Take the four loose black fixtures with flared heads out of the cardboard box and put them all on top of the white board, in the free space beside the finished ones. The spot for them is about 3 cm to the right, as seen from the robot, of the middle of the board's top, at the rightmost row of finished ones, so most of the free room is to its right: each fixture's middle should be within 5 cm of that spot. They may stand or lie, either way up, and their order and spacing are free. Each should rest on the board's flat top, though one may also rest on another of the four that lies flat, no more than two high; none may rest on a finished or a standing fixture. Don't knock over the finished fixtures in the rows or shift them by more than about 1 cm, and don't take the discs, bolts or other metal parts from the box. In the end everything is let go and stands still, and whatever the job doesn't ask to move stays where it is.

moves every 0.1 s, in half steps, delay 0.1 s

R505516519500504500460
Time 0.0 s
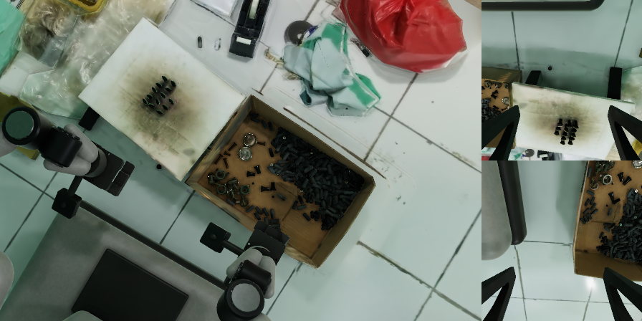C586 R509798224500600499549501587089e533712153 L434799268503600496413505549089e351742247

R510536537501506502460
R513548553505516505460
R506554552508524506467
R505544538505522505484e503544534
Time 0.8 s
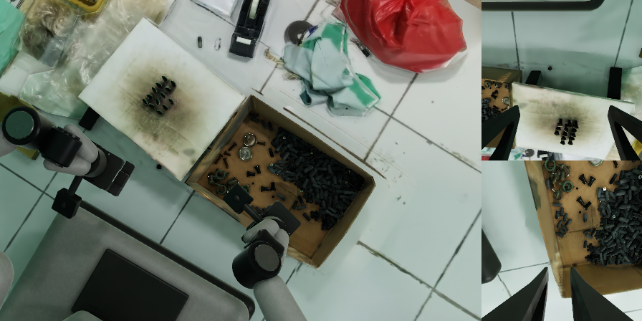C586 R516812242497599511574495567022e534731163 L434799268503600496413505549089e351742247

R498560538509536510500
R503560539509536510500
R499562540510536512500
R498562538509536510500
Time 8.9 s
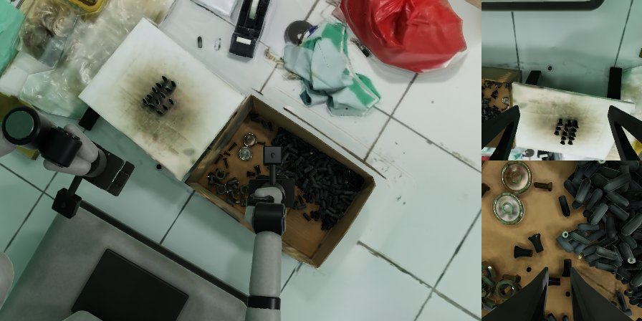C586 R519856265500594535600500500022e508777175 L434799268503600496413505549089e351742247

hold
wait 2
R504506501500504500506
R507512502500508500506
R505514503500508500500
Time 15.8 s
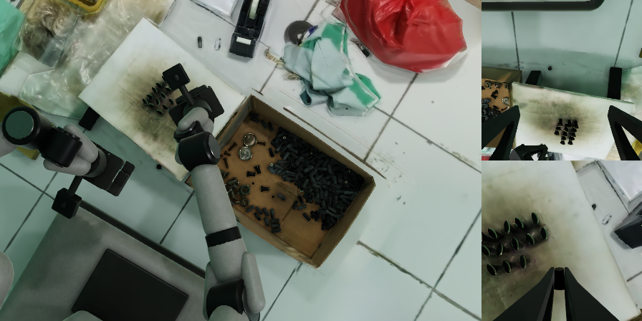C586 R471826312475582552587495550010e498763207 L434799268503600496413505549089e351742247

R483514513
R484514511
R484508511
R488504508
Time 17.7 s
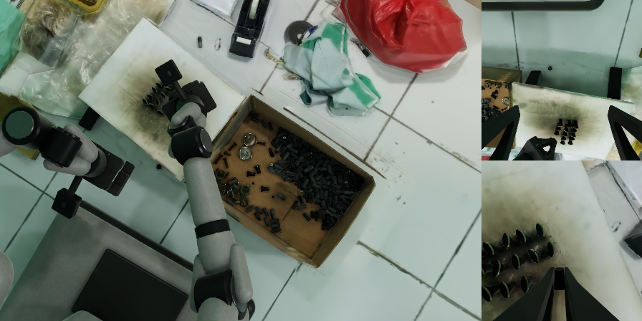C586 R468831314475582552586494550010e493762210 L434799268503600496413505549089e351742247

R500514500
R498512499
R498506501500498500514
R498502501502498499509
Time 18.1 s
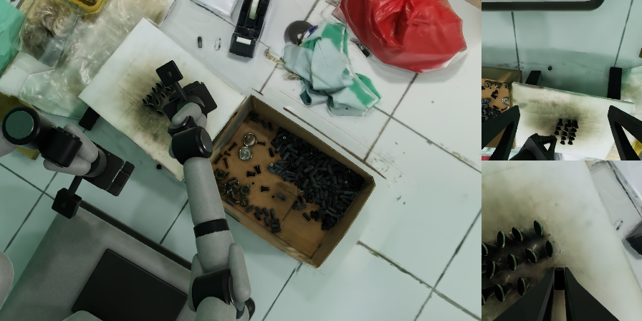C586 R468833314475582551586494551011e492762210 L434799268503600496413505549089e351742247

R502500499500500500507
hold
R504502499
hold
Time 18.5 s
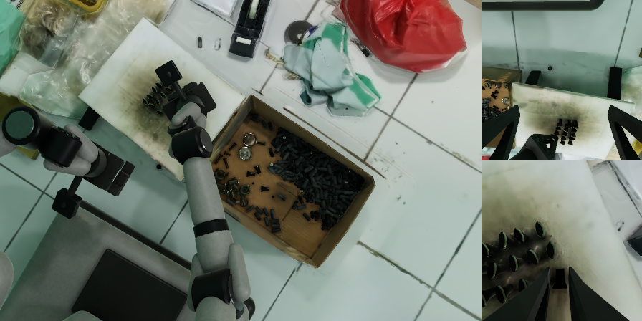C586 R468833314475582552586494551018e493762210 L434799268503600496413505549089e351742247

R502494499
R502488499
R501480498
R503474495
R523474479499498496514
R535476463496494495514
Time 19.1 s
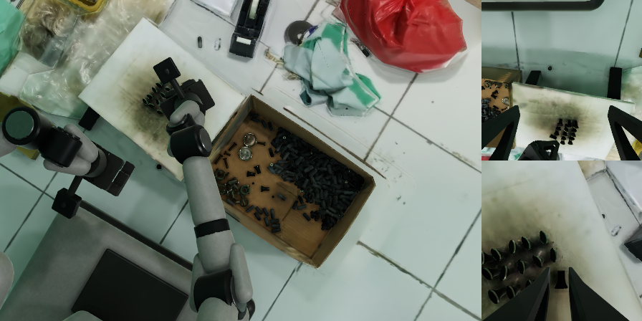C586 R467827314473581552586495551023e496762208 L434799268503600496413505549089e351742247

R553492445493488491509
R564504438491484490500
R560508439491484490500
R558510440490480488500
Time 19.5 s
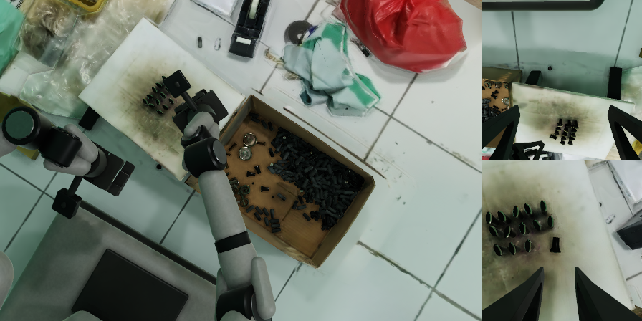C586 R477825304473584547580493559031e506760202 L434799268503600496413505549089e351742247

R554510441488474489500
R545508454491480490500
R552508456492480488500
R545510448492474488500
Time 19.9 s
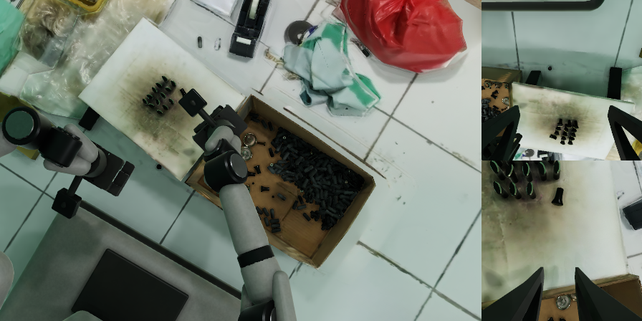C586 R485826295472588537570492571031e515754197 L434799268503600496413505549089e351742247

R543512453493478490500
R553514454493480490500
R550516448490474488500
R545516452490478488500
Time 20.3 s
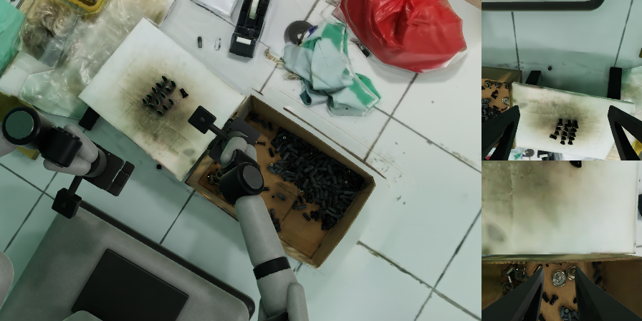C586 R494829285472592527555492583031e520748192 L434799268503600496413505549089e351742247

R549518453490480488500
R548522449490476488500
R547524451491480490500
R550528450491480490500
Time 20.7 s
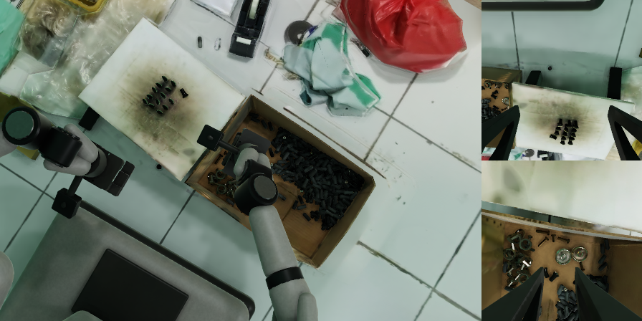C586 R502832277475595518541493591031e524744189 L434799268503600496413505549089e351742247

R550530448488476489500
R543526455488480489500
R545532454491482490500
R543538455493480491500
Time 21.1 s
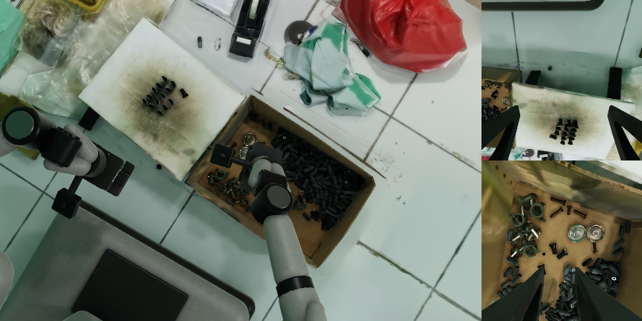C586 R508836270478597511528496596031e525742187 L434799268503600496413505549089e351742247

R545546448491482490500
R537552456492490494500
R520552467495494497500
R510548476496496499500
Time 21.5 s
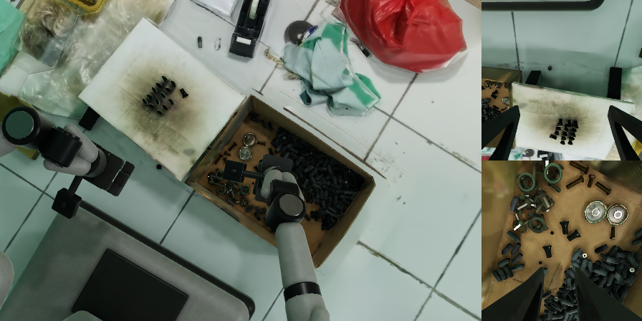C586 R517845262483598504520499598031e525743186 L434799268503600496413505549089e351742247

R503536489
R498520501
R499518502
R499518502
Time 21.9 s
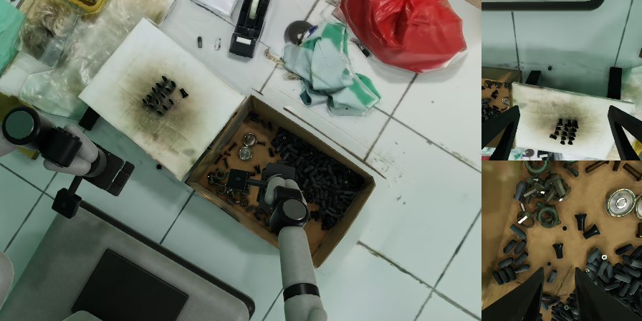C586 R517851260483599503519500598031e524747187 L434799268503600496413505549089e351742247

R497518503
R497514503
R497512503
R499512502
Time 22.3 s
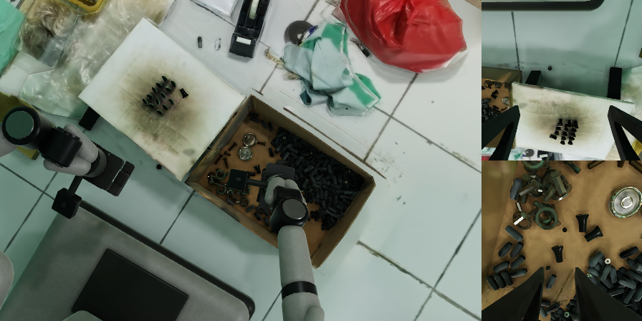C586 R517854260483599503519501598031e522748188 L434799268503600496413505549089e351742247

R497514503
R497512503
R496508501
R497504503
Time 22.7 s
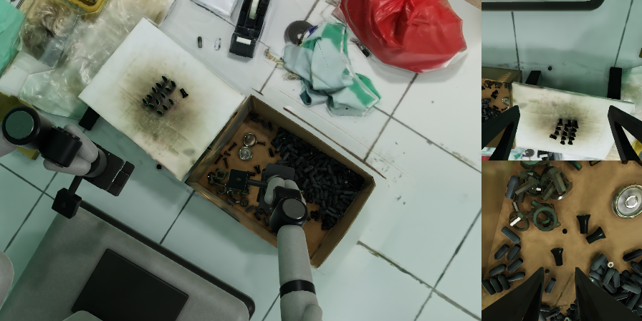C586 R517856260483598503519501598031e522750188 L434799268503600496413505549089e351742247

R499502502
hold
hold
hold
R500512500500498500500
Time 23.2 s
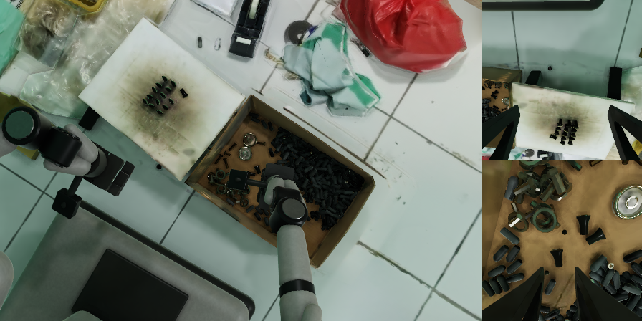C586 R517856260483598503518500598031e521751189 L434799268503600496413505549089e351742247

R502520499
R499524498
R497518497500498500500
R498514501
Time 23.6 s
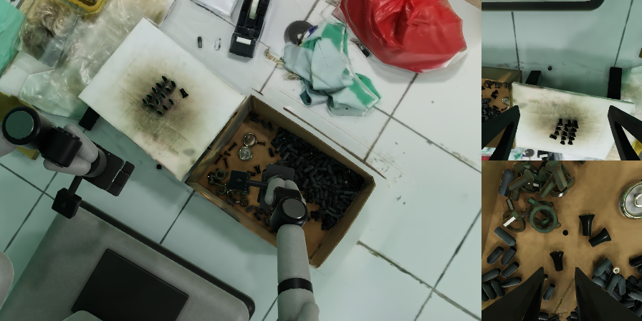C586 R518860260483599503518500598031e520752190 L434799268503600496413505549089e351742247

R499510502
R500510500
R498510501
R500512500
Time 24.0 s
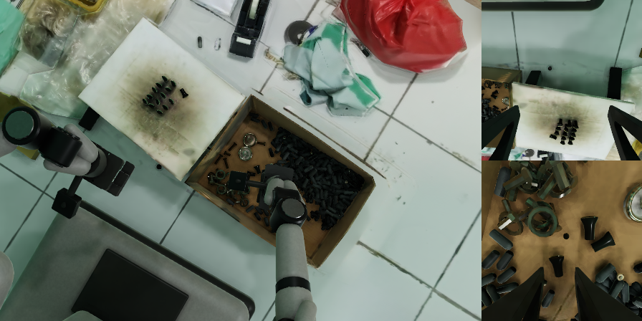C586 R518862260483599503517500599031e519754191 L434799268503600496413505549089e351742247

R498512501
R498508501
R498502501500500500469
R498502501500500500469
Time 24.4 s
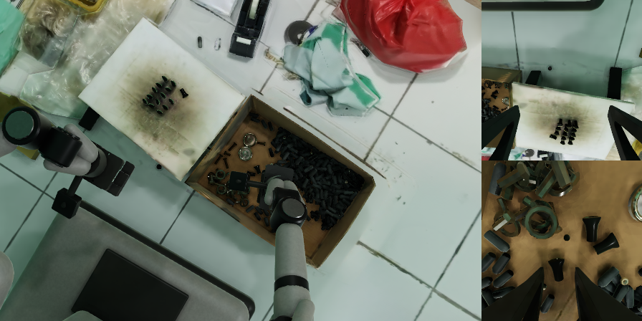C586 R518863260483599503517500599014e518754191 L434799268503600496413505549089e351742247

R499502498500500500482
R500502500500500500492
R500502500500500500492
R500502500500500500492
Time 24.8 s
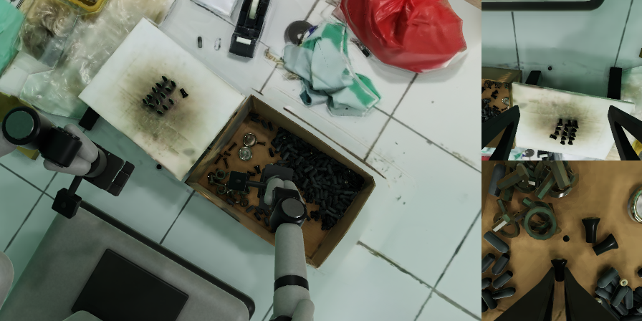C586 R517863260483599503517500599009e518754191 L434799268503600496413505549089e351742247

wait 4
R499484498
R500468500
R491440505500504500492
R500422506499508498492
R480412518499516498492
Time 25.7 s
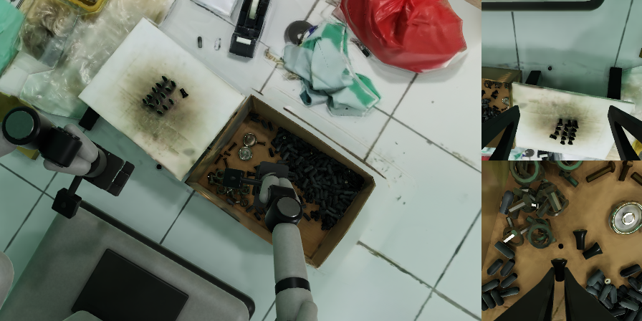C586 R513853263481598505519498598009e521750189 L434799268503600496413505549089e351742247

R461412530500524500492
R434424539499528502492
R426434546499530504492
R427454544499526504492
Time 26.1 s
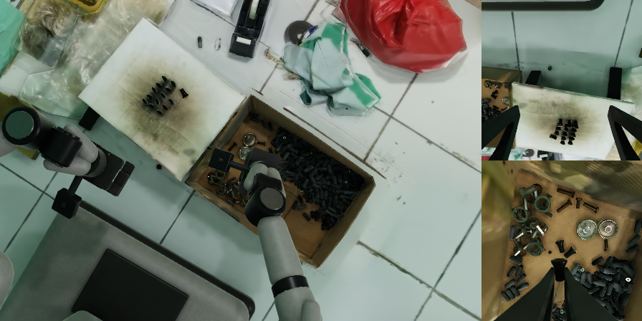C586 R505838270483598508539499592009e523745189 L434799268503600496413505549089e351742247

R427462544502520506492
R437466543503520503492
R460476528502514501492
R453484526501512504492
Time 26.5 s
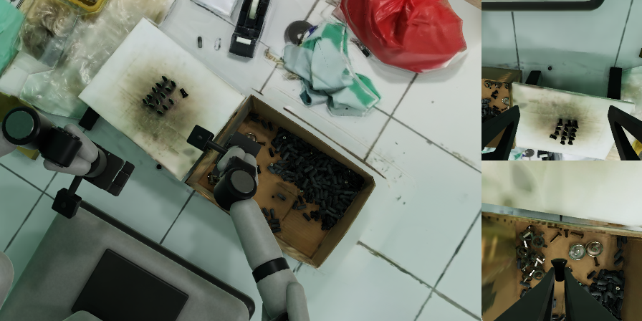C586 R492832278482598512550498587009e519746195 L434799268503600496413505549089e351742247

R448484529499518504492
R434478539501522504492
R452484528501512504492
R455492525501512504492
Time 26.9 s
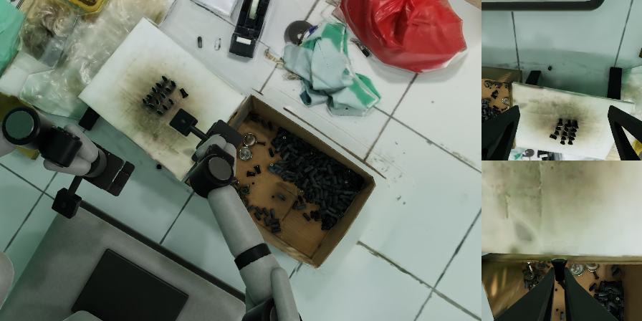C586 R481828285481597516559498581009e513750201 L434799268503600496413505549089e351742247

R454494530499518502492
R439494536499522502492
R444488528501512504492
R447494527501508504492
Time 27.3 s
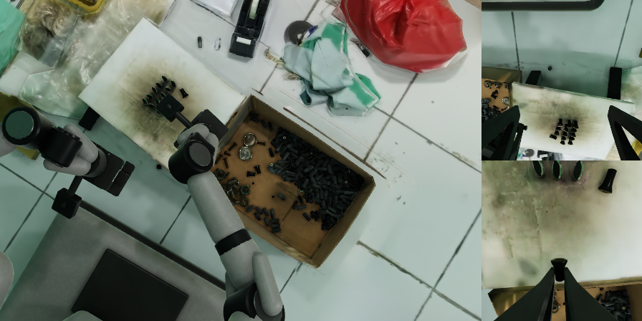C586 R472827291482597518567499574009e506753206 L434799268503600496413505549089e351742247

R462504527500510500492
R461510524498510501492
R458500520
R473504516501504502492
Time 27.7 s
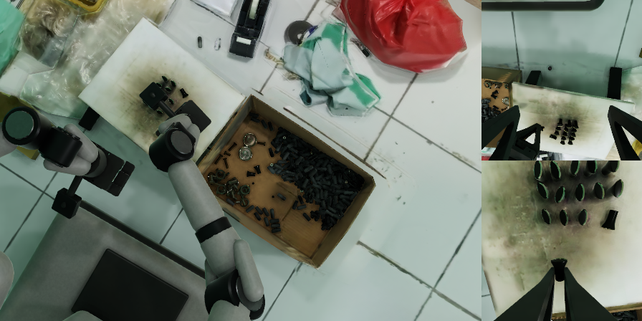C586 R465828295482597519571500570009e498755211 L434799268503600496413505549089e351742247

R489516512
R489522505
R485514506
R488504510
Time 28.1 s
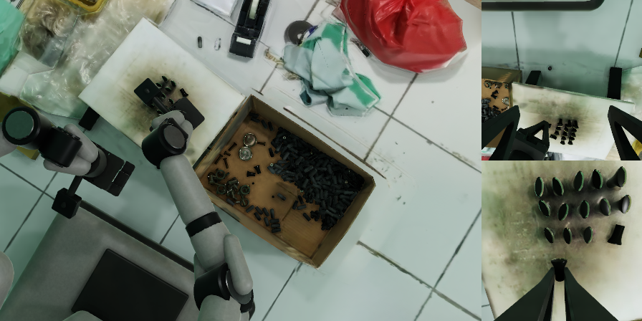C586 R463832296483597518573500569009e494755213 L434799268503600496413505549089e351742247

R494504508
R499508502
R502512499
R502512499
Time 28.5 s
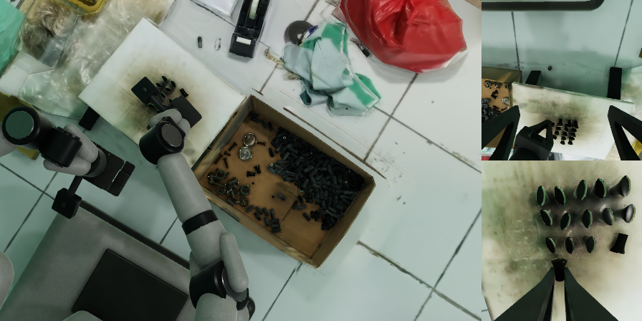C586 R463833297482597519573500569009e493756214 L434799268503600496413505549089e351742247

R501510502
R499508502
hold
hold
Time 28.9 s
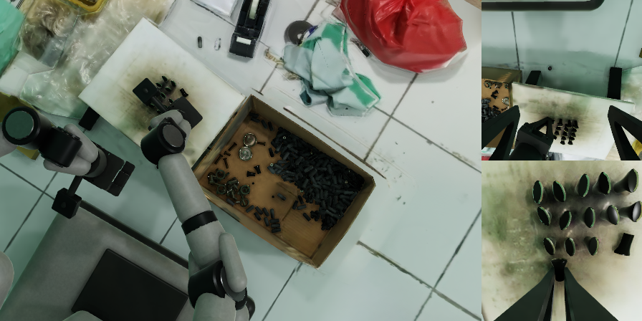C586 R463835297482597518573500569009e492756214 L434799268503600496413505549089e351742247

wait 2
R501498502500500500514
R500498500500500500510
R500498500500500500508
hold
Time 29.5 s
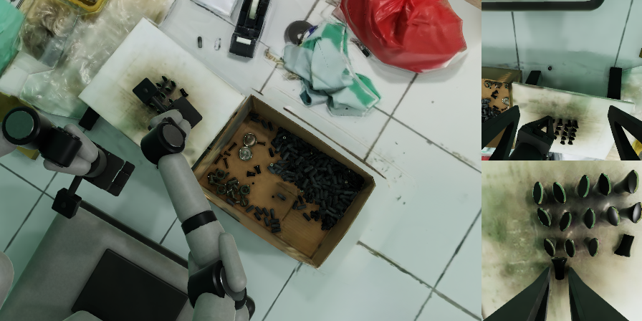C586 R463835297482597519573500569018e492756214 L434799268503600496413505549089e351742247

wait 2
R500494500
R501490498
R501478498
R501468498
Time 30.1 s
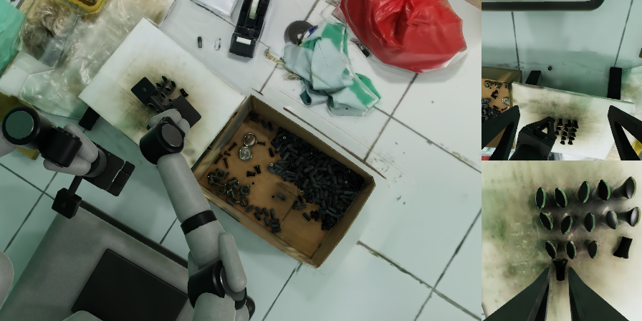C586 R461832298481596520573500569018e493755213 L434799268503600496413505549089e351742247

R531470485499496496518
R552474471496490495518
R574490460495480489512
R582502458496472485500
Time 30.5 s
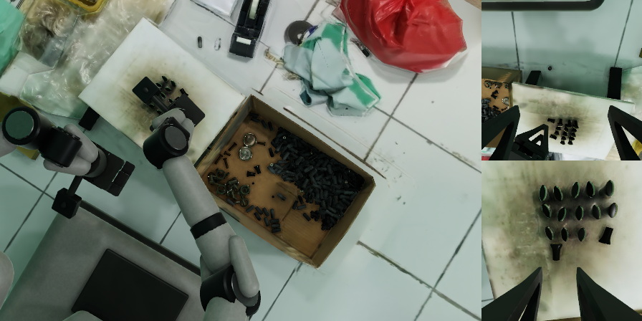C586 R469826295483597518567498574035e500752211 L434799268503600496413505549089e351742247

R556504470497478490500
R553504473499476490500
R554508470499468488500
R564514463496462485500
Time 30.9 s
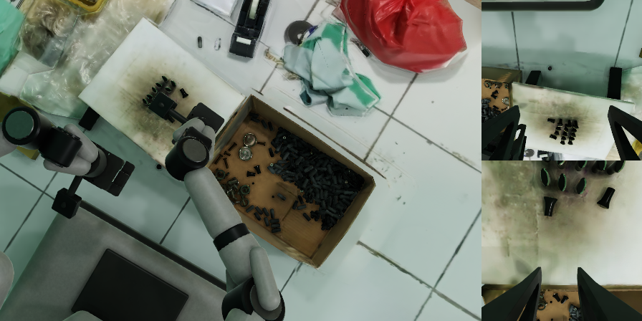C586 R478827290486598515551494586036e509746207 L434799268503600496413505549089e351742247

R575516464498464484500
R573518465498464484500
R571522463496466485500
R566524463496464485500
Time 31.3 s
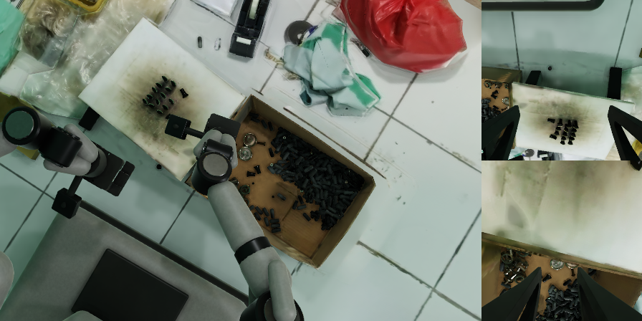C586 R490830284492599512526490596036e515741202 L434799268503600496413505549089e351742247

R569528464498464484500
R570534461496466485500
R568536462496466485500
R563542466496466485500
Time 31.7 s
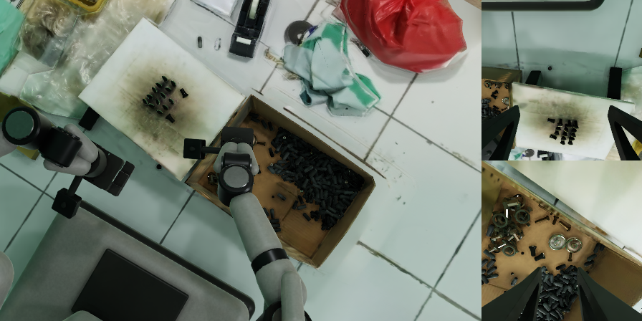C586 R501835278499599510500490599036e518738199 L434799268503600496413505549089e351742247

R561548466498466484500
R539534476497478490500
R526540480496488495500
R517548485499492496500
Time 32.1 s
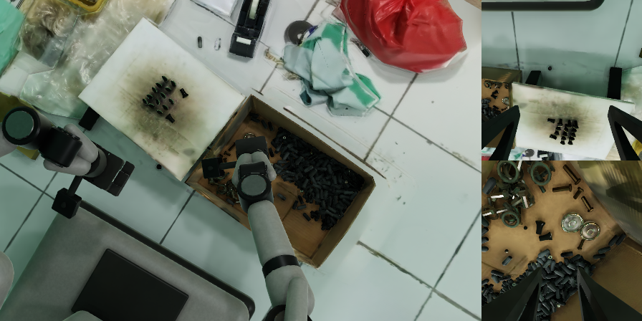C586 R512843274507599510482492598036e518739198 L434799268503600496413505549089e351742247

R514552484499492496500
R501540489498492499500
R498524499
R497518503
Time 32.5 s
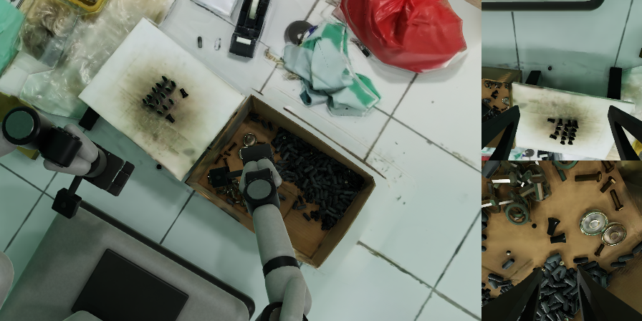C586 R514850272508599508479493598036e517743199 L434799268503600496413505549089e351742247

R496518501
R495520497
R496518499
R494514502
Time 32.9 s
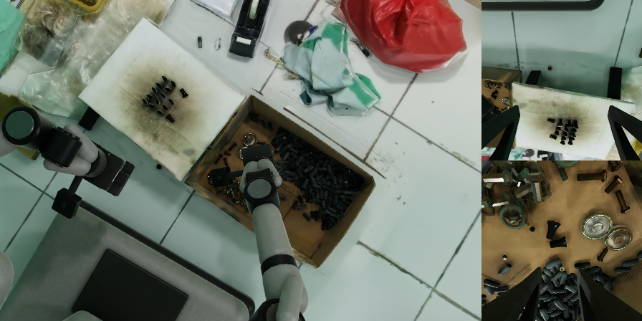C586 R514853272508599508479494598036e515745199 L434799268503600496413505549089e351742247

R494512502
R494514502
R498514501
R496508501
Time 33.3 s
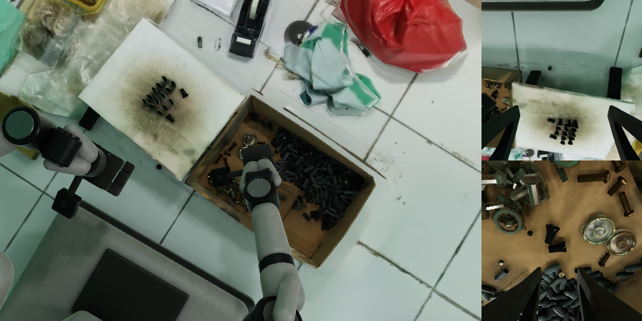C586 R514855272508599509479493597036e514746200 L434799268503600496413505549089e351742247

R494504500
R494502502
hold
hold
hold
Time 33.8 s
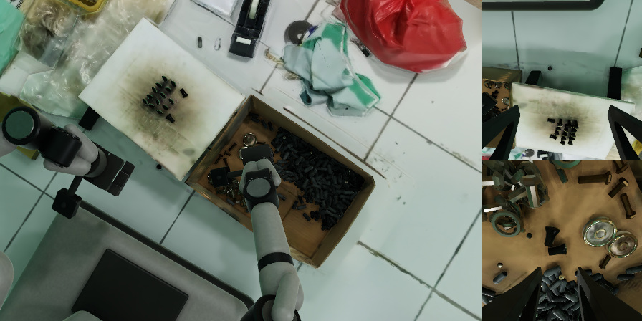C586 R514856272508599509479493597036e513747201 L434799268503600496413505549089e351742247

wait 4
R499512498
R498520499
R495524495
R493516496
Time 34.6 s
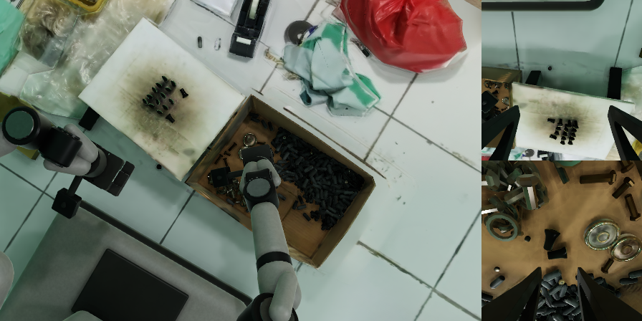C586 R514859272508599509478493597036e512748201 L434799268503600496413505549089e351742247

R494512500
R498510501
R498512501
R498510499
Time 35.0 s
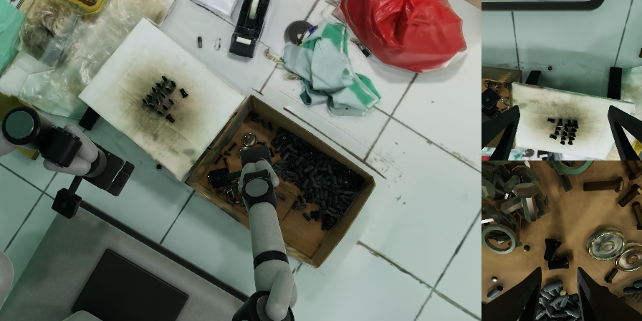C586 R513861272508599509478493597036e511750202 L434799268503600496413505549089e351742247

R498510501
R498510501
R498508501
R496504499
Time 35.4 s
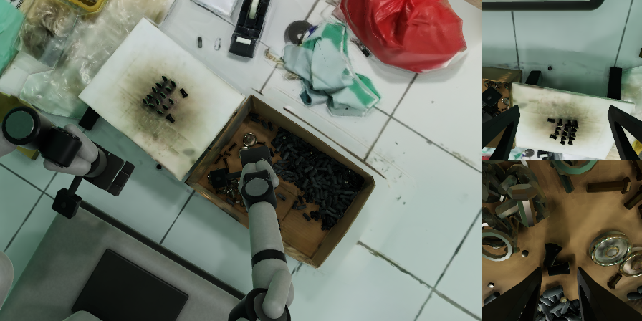C586 R513863272508599509478493597036e510751202 L434799268503600496413505549089e351742247

hold
hold
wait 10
R498502499501498502464
R498502499501498502464
